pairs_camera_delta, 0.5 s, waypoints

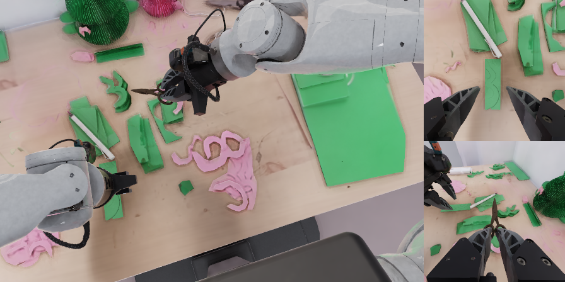R -87 -97 731, -72 24 65, -8 -96 26, 12. L -210 95 751, -3 12 99, 98 -19 5, 52. Camera 786, 0 -27 -96

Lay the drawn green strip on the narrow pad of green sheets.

R: grip=-12 | L: position x=+0 y=+5 z=+12 rotation rx=-0.2 ry=+0.0 rz=+0.0 grip=-1
